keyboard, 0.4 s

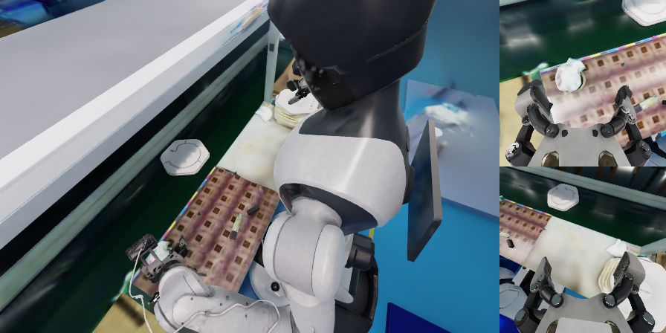R 173 564 812, -84 54 5, 6 1 100, 120. L -275 692 154, -53 65 55, 70 -4 72, 120. Camera 845, 0 81 58, 100 0 0

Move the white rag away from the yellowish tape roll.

L> a27 f26 w6 k6 e7 l11
